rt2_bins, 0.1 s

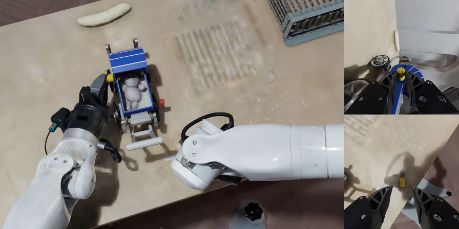R 386 -123 65, 17 -20 -97, -80 -60 -1, 41. L 626 62 110, 86 -45 -23, 26 -1 97, 17. Camera 175 26 1003, 35 -9 -93, -26 -97 0

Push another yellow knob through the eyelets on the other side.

0 128 128 128 128 128 128 140 128 128 128 128 128 128 249
